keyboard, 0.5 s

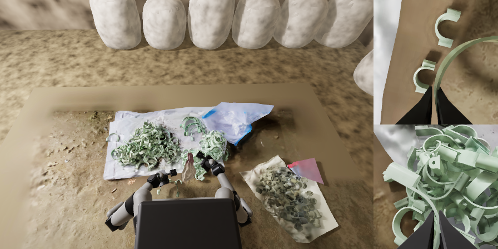R 127 1331 574, -47 82 32, 53 -2 85, 5. L -122 1384 466, 32 94 10, 30 0 -95, 5. Camera 1455, 1 82 57, 100 -1 0

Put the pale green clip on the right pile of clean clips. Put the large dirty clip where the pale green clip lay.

R> d84 r33 w81 e35 x5 L> d29 f35 s22 q8 l1 x5
